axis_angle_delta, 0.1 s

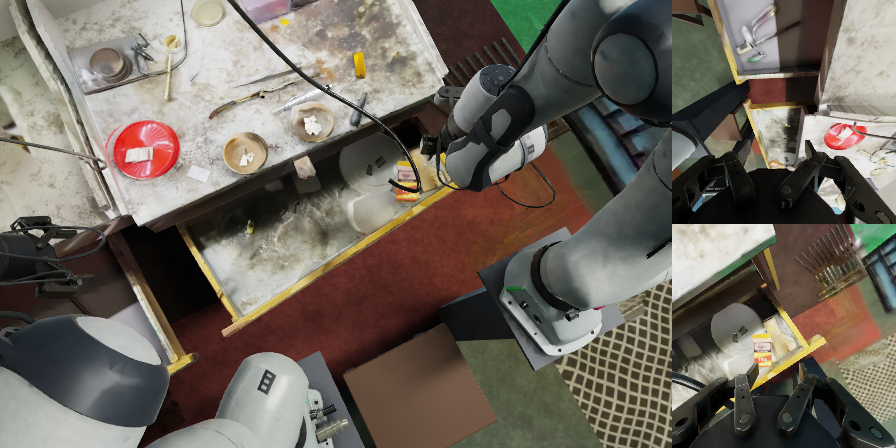R 352 -286 -28, 4 1 -100, -47 -88 -3, 68. L 420 491 168, 2 -41 -91, 100 3 0, 88. Camera 68 143 1021, 23 -11 -97, -44 -90 0

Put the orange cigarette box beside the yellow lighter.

right position: 1.3 4.9 -7.9; rotation: -0.34 -0.15 -0.93 2.2; gripper: 6.8
left position: 0.0 0.0 0.0; gripper: 8.7
